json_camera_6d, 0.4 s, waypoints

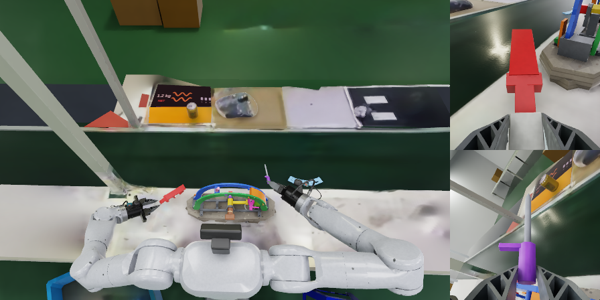R 191 138 1132, -69 -42 59, 53 26 81, 13. L -339 270 1324, 81 -18 56, 50 71 -49, 26. Camera 1317, -2 -53 -85
{"right": {"position": [0.191, 0.138, 1.132], "rotation": [0.489, -0.871, -0.043, 0.532, 0.259, 0.806], "gripper": 0.013}, "left": {"position": [-0.339, 0.270, 1.324], "rotation": [0.313, -0.678, -0.665, 0.500, 0.713, -0.492], "gripper": 0.026}}

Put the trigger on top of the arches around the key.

{"right": {"position": [0.120, 0.252, 1.087], "rotation": [0.693, -0.695, 0.192, 0.211, 0.449, 0.868], "gripper": 0.000}, "left": {"position": [-0.229, 0.171, 1.289], "rotation": [0.269, -0.633, -0.726, 0.351, 0.766, -0.539], "gripper": 0.000}}
